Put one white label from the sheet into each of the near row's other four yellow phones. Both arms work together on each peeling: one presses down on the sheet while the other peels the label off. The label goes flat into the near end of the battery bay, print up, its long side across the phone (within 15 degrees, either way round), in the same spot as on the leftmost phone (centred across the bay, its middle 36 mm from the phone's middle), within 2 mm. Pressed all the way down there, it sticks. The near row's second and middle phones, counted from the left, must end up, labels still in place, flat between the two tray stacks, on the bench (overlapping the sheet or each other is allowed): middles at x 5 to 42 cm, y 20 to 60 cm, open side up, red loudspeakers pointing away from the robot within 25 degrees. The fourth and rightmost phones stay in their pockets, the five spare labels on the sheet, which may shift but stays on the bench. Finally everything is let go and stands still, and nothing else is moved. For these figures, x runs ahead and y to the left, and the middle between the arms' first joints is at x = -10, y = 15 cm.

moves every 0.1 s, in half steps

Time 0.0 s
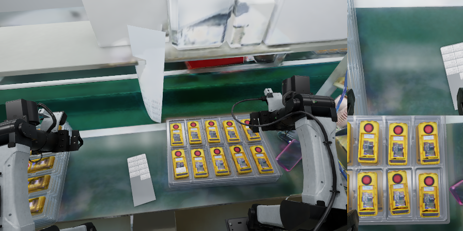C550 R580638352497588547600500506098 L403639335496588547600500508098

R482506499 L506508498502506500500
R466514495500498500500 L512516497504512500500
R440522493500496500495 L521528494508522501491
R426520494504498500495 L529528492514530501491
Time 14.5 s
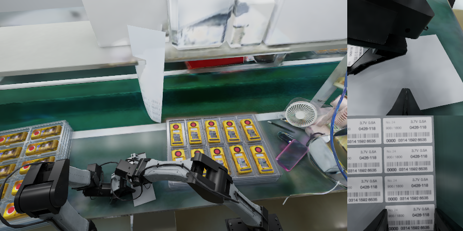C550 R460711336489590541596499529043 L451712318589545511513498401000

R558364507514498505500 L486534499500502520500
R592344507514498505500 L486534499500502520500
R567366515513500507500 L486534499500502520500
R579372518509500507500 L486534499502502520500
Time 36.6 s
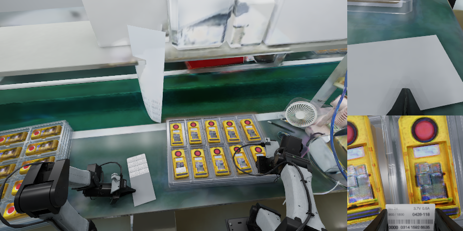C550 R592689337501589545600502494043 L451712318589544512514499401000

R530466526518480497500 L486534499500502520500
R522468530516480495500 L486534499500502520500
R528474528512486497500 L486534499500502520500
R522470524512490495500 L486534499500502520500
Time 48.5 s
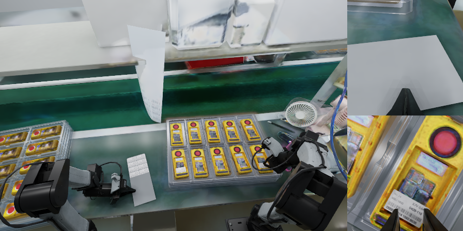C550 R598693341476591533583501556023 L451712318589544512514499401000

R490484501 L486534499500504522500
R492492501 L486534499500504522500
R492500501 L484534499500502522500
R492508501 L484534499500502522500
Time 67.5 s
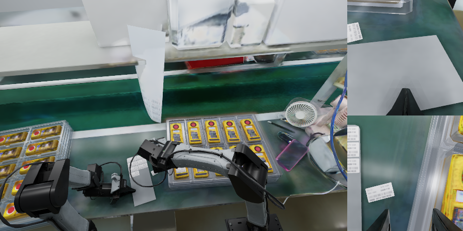C550 R484691343490590543595496530040 L451712318589544512514499401000

R422514492498456506500 L484534499500502522500
R415522489498452504500 L484534499500502522500
R431512490498462506500 L484534499500504522500
R454492494499476508500 L484534499502504522500
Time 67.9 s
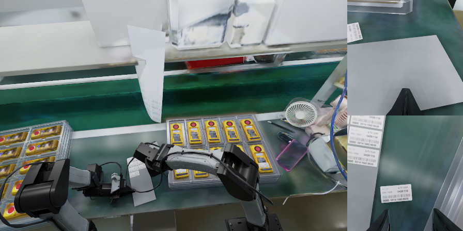C550 R477698341485591538589495546040 L451712318589544512514499401000

R466474499501486510500 L484534499500504522500
R472470504503492510500 L484534499500502522500
R476472504503494510500 L484534499500502522500
R476472502503494508500 L484534499500502522500
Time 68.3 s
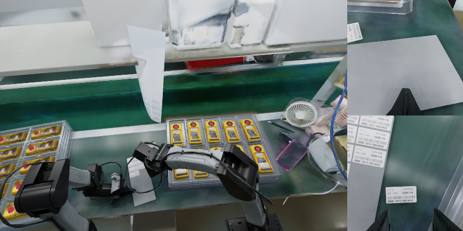C550 R475697341482591537587497549040 L451712318589544512514499401000

R480476502501496508500 L484534499500504522500
R486482501502498506500 L484534499500504522500
R494492498 L484534499500504522500
R500496496 L484534499500502522500
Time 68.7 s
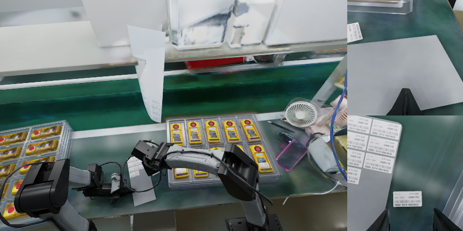C550 R473695342479590538586499550040 L451712318589544512514499401000

L484534499500502522500
L484534499500504522500
L484534499502504522500
L484534499500504522500
L486534499500504522500
L484534499500502522500
L484534499500502522500
L484534499500504522500
L484534499500504522500
L484534499500504522500
L484534499500502522500
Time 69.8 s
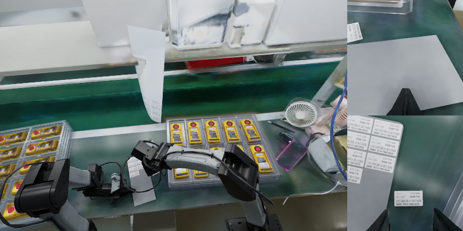C550 R472694341479590538586499551040 L451712318589544512514499401000

R502510500498500498514 L484534499500502522500
R504524500494500496513 L484534499500502522500
R502542500491500493507 L486534499500504522500
R502556500487500491500 L484534499500504522500
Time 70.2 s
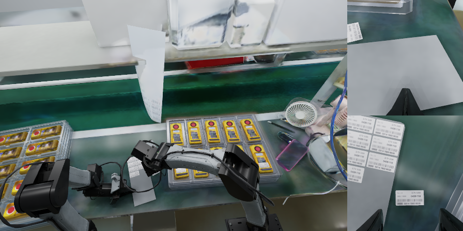C550 R472694341478590537586500551052 L451712318589544512514499401000

R504556502489500491500 L484534499500504522500
R504564502487500489500 L484534499500504522500
R504562504489500489500 L484534499500502522500
R504560504489502489500 L484534499500502522500
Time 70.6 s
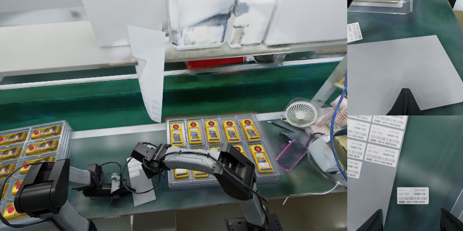C550 R472699340480592533586500552052 L451712318589544512514499401000

R504552506491502491500 L484534499500502522500
R503546508491502491500 L484534499502504522500
R503542510493502493500 L484534499502504522500
R503544512491502493500 L484534499500504522500
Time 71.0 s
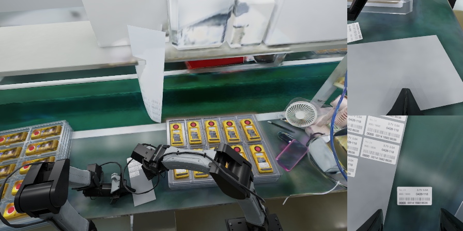C550 R472702339481593530585500552052 L451712318589544512514499401000

R503548510491502491500 L484534499500502522500
R503548510491502491500 L484534499500502522500
R503542508493502491500 L484534499500502522500
R505536508495502494500 L486534499500504522500
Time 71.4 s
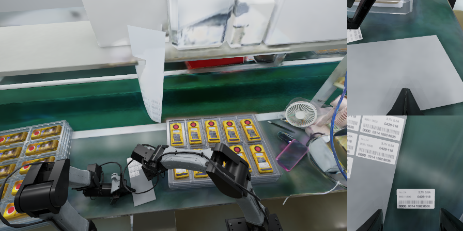C550 R472705339482594529586500552052 L451712318589544512514499401000

R505530508495502494500 L484534499502504522500
R505530510495502494500 L484534499500504522500
R505530510496502494500 L484534499500504522500
R507530511496502494500 L484534499500502522500
R509528507496502494500 L484534499500502522500
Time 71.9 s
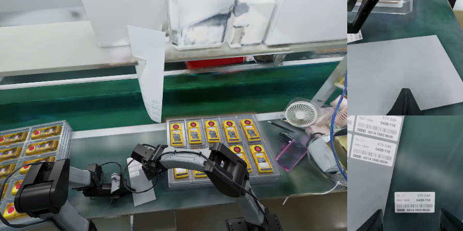C550 R472707340484595528586500551052 L451712318589544512514499401000

R506516504 L484534499500504522500
R500504500 L484534499502504522500
R502502500 L484534499500504522500
L484534499500502522500
R504504504 L484534499500502522500
R505506508 L486534499500504522500
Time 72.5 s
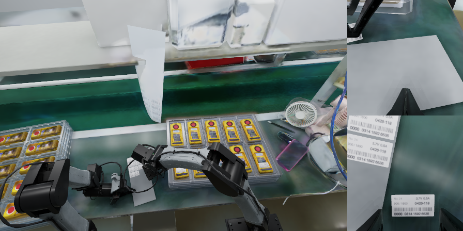C550 R472708341485595527586499551052 L451712318589544512514499401000

R505510508 L484534499502504522500
R505514506 L484534499502504522500
R506518504 L484534499500502522500
R508520503 L484534499500502522500
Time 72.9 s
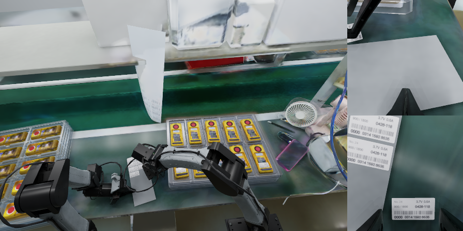C550 R472709341484595527586500551052 L451712318589544512514499401000

R510522503 L484534499500504522500
R510524501 L484534499502504522500
R512526501 L484534499500504522500
R514528499 L484534499500502522500
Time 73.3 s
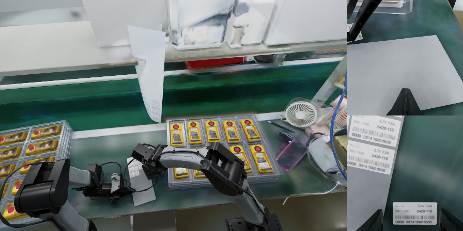C550 R471709342483595527586501551052 L451712318589544512514499401000

R514530497498502494500 L484534499500502522500
R516530497498502494500 L484534499500502522500
R516526497498502494500 L484534499502504522500
R516520497 L484534499502504522500
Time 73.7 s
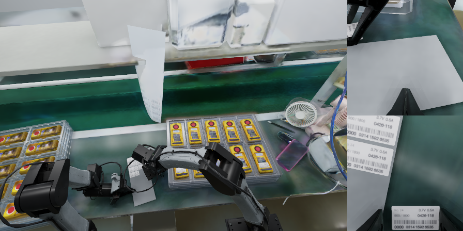C550 R471711342483595527586500551052 L451712318589544512514499401000

R516516497 L484534499500504522500
R516516497 L484534499500502522500
R514516497 L484534499500502522500
R514514497 L484534499500504522500
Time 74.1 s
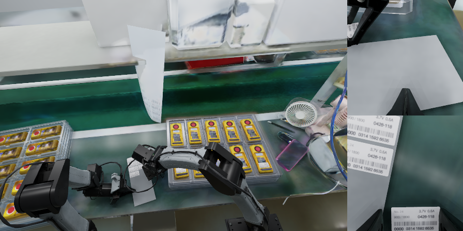C550 R471712342483595527586501551052 L451712318589544512514499401000

R514514497 L484534499502504522500
R514512497 L484534499500504522500
R514508497 L484534499500502522500
R514504497 L484534499500502522500
R514500497 L484534499500502522500
R514498495 L484534499500504522500
R514496497 L484534499500504522500
R514496497 L484534499500504522500
R514496495 L484534499500502522500
R514496495 L484534499500502522500
R514496497 L484534499500504522500
R514496497 L484534499502504522500
R514496495 L484534499500504522500
R514496495 L486534499500502522500
R514496497 L484534499500502522500
R514496497 L484534499500504522500
R514490497498502494500 L484534499502504522500
R514482497499502492500 L484534499500504522500
R514480497499502492500 L484534499500504522500
R512476497499502492500 L484534499500502522500
R512478499501502492500 L484534499500504522500
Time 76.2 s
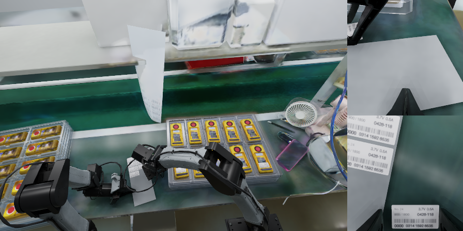C550 R471711342484595526586500551052 L451712318589544512514499401000

R510482499500502494500 L484534499500504522500
R510484499500502494500 L484534499500502522500
R510484499 L484534499500504522500
R510484499500502494500 L484534499500504522500
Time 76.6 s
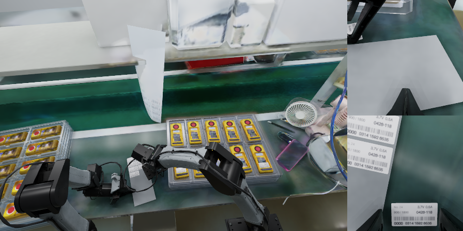C550 R471710342485595526586500551052 L451712318589544512514499401000

R508486501 L484534499500502522500
R508490501 L484534499500502522500
R504494500 L486534499500504522500
R500496500 L484534499502504522500
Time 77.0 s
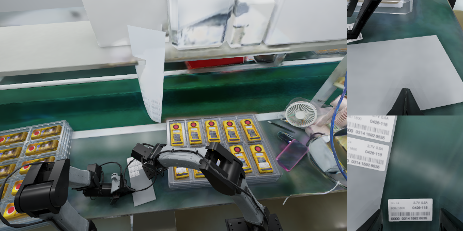C550 R472709342487596526586498551052 L451712318589544512514499401000

R500496500 L484534499502504522500
R500496500 L484534499500502522500
L484534499500504522500
L484534499500504522500
L484534499500502522500
L484534499500502522500
L484534499500504522500
L486534499502504522500
L484534499500504522500
R502500498 L484534499500502522500
R504504498 L484534499500502522500
R504508498 L484534499500504522500
R504512498 L486534499500504522500
R504514496 L484534499500504522500
R504516496 L484534499500502522500
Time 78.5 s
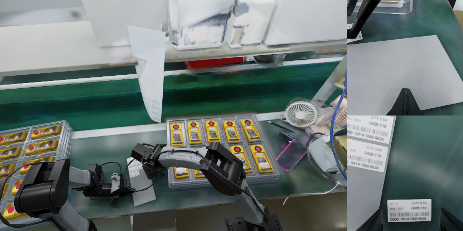C550 R472709342487595527586498550052 L451712318589544512514499401000

R506516496 L484534499500502522500
R506516495 L484534499500504522500
R506516495 L486534499502504522500
R506518495 L486534499500504522500
R506518495 L484534499500502522500
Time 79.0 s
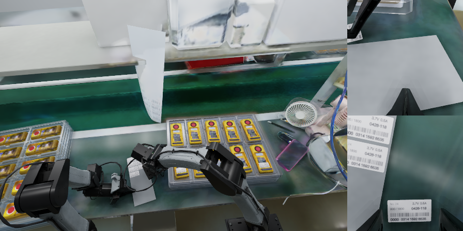C550 R472709342486595528586498550052 L451712318589544512514499401000

R506516495 L484534499500504522500
R506516495 L484534499500504522500
R506516495 L484534499500504522500
R502504496490502495500 L484534499500504522500
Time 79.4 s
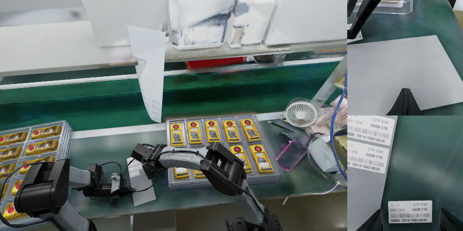C550 R472709342486595528586498550052 L451712318589544512514499401000

R498492498485504493500 L484534499500502522500
R500492498479506488500 L484534499500502522500
R496502502475510490500 L484534499500504522500
R492516497475508492500 L484534499502504522500
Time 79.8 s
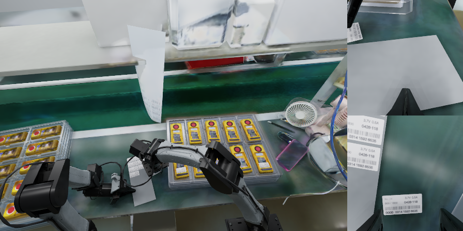C550 R474706343493597524588495548052 L451712318589544512514499401000

R491524491474508494500 L484534499500504522500
R489524489480504500500 L484534499500502522500
R483522491486504505500 L484534499500504522500
R478516494489502507500 L484534499500504522500
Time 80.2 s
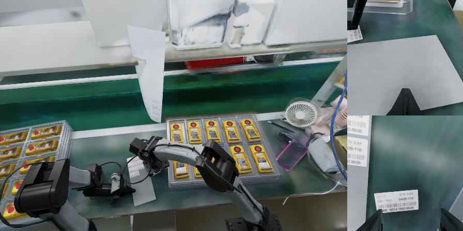C550 R476708342499599516589493546052 L451712318589544512514499401000

R476514498493502507500 L484534499500504522500
R476514500493500507500 L486534499500504522500
R474514500493500509500 L484534499500504522500
R474514500493500509500 L484534499500502522500
R474514500493500509500 L484534499500502522500
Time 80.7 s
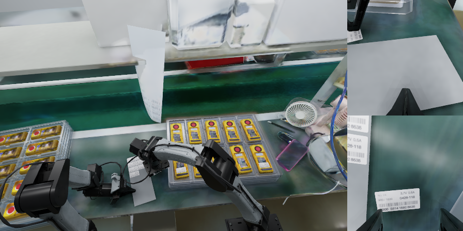C550 R475709341499599514589494545052 L451712318589544512514499401000

R476510502495500508500 L484534499500504522500
R480504504499500508500 L484534499502504522500
R484496505502500506500 L484534499500504522500
R490494503 L484534499500502522500
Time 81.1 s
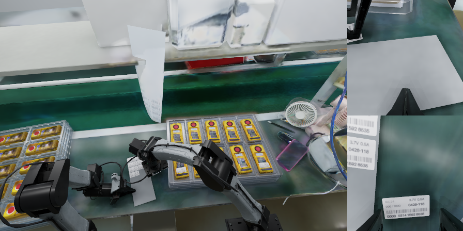C550 R473710341497599512589497546052 L451712318589544512514499401000

R494494504 L484534499500502522500
L484534499500504522500
L484534499502504522500
L484534499500504522500
L484534499500502522500
R500504500 L484534499500502522500
R500508500 L484534499500504522500
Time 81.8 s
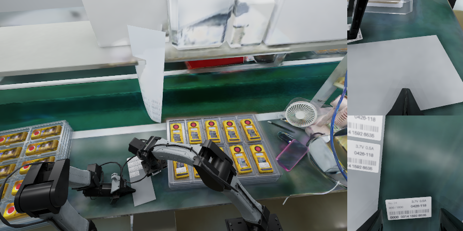C550 R473710342496599513589498545052 L451712318589544512514499401000

R500510500 L484534499502504522500
R502514500 L484534499500504522500
R504518498 L484534499500502522500
R506522498 L484534499500502522500
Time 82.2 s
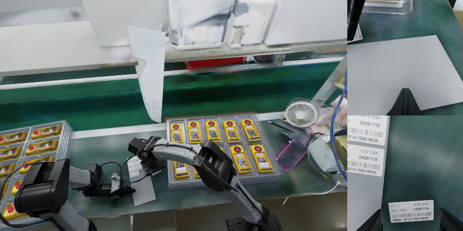C550 R472710342494599514589499545052 L451712318589544512514499401000

R508526497 L484534499500502522500
R510528495 L484534499502504522500
R513530493 L484534499502504522500
R515530493496500494500 L484534499500504522500
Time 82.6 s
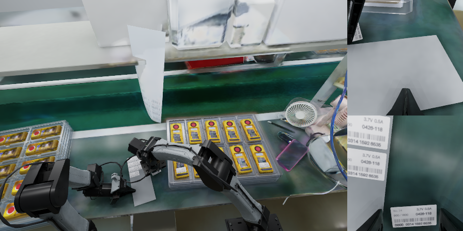C550 R471711343493599514589500545052 L451712318589544512514499401000

R515528493496500494500 L484534499500504522500
R515526493496500494500 L484534499500502522500
R515522493496500494500 L484534499500502522500
R515522493496500494500 L484534499500504522500
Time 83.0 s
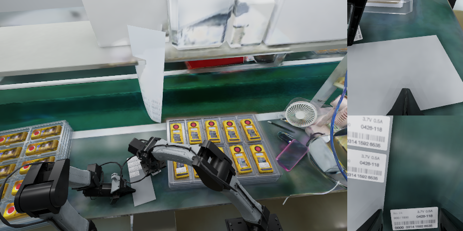C550 R471711343493599514589500545052 L451712318589544512514499401000

R515522491496500494500 L484534499502504522500
R515518493 L484534499500504522500
R513516493 L484534499500502522500
R512514495 L484534499500502522500
R510498495500500498500 L484534499500502522500
R508482497502498502500 L484534499502504522500
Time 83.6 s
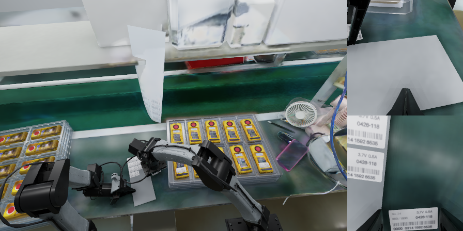C550 R471712343494599514589499545052 L451712318589544512514499401000

R508480497 L484534499500504522500
R508478497 L484534499500504522500
R508482497 L484534499500502522500
R508484497 L484534499500502522500
R508486497 L486534499500504522500
R508486497 L484534499502504522500
R508486497 L484534499502504522500
R508486497 L484534499500502522500
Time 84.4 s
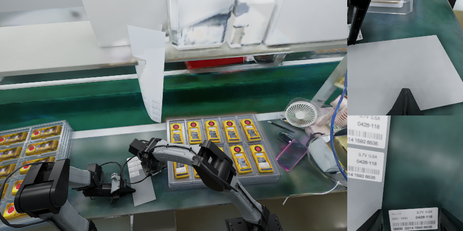C550 R471712343493599514589500545052 L451712318589544512514499401000

R508486497 L484534499500502522500
R508486497 L484534499500504522500
R508486497 L484534499502504522500
R506488498 L484534499500504522500
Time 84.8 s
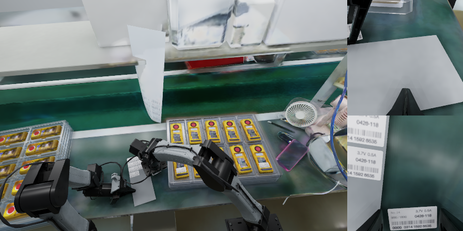C550 R472712342493599514589500545052 L451712318589544512514499401000

R504488498 L484534499500502522500
R500488500 L484534499500502522500
R496486504 L484534499500504522500
R496488504 L484534499502504522500
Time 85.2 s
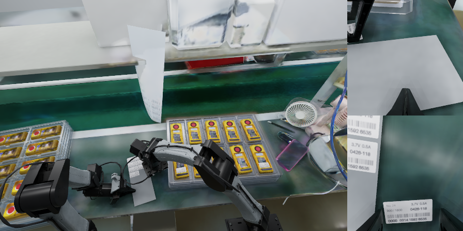C550 R473711341494599513589499546052 L451712318589544512514499401000

R494492504 L484534499500504522500
R494496504 L484534499500502522500
R494500504 L484534499500502522500
R494500504 L484534499500504522500
R494500504 L484534499502504522500
R494500504 L484534499500504522500
R494500504 L484534499500502522500
R494500504 L484534499500502522500
R494500504 L486534499500504522500
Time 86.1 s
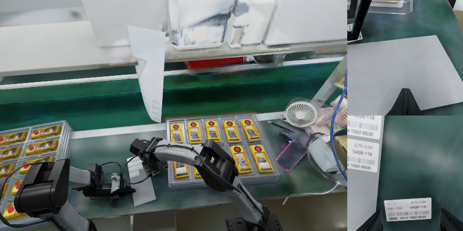C550 R473710342494599514589499546052 L451712318589544512514499401000

R496500504 L484534499502504522500
R496500502 L484534499500504522500
L484534499500502522500
L484534499500502522500
L484534499500504522500
R500504502 L486534499500504522500
R500508500498500498500 L484534499500502522500
R502510500 L484534499500502522500
